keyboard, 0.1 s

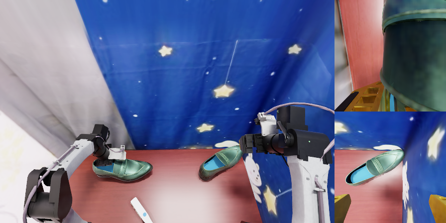R 324 575 320, 1 87 49, 100 -3 3, 94. L -312 825 373, 6 99 11, 9 11 -99, 6. Camera 900, -2 77 64, 100 3 0

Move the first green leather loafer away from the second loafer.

L> f2 w1 x6
